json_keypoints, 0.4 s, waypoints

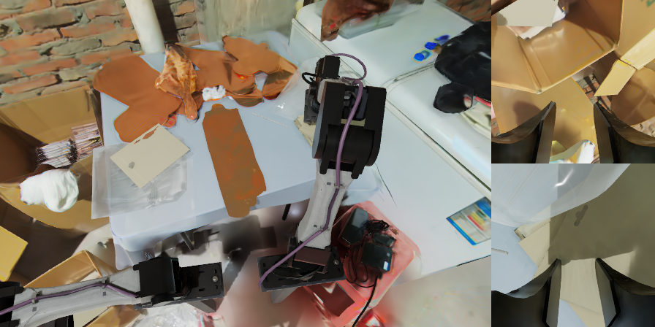R 438 -304 51, 51 -23 -83, -27 -96 11, 38. L 2 594 -240, 12 51 -85, -25 85 47, 41. Camera -118 1 717, 53 -6 -84, -13 -99 0
{"right": {"points": [377.0, -276.2, 151.1, 445.4, -276.5, 48.4, 430.0, -331.9, 54.5]}, "left": {"points": [-11.9, 532.5, -137.6, -5.6, 619.7, -225.3, 9.8, 567.8, -254.3]}}

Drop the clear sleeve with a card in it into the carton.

{"right": {"points": [375.9, -276.1, 147.9, 443.6, -275.4, 44.6, 428.0, -331.4, 50.5]}, "left": {"points": [-21.6, 538.8, -3.6, -8.7, 629.1, -87.5, 0.1, 576.5, -119.6]}}
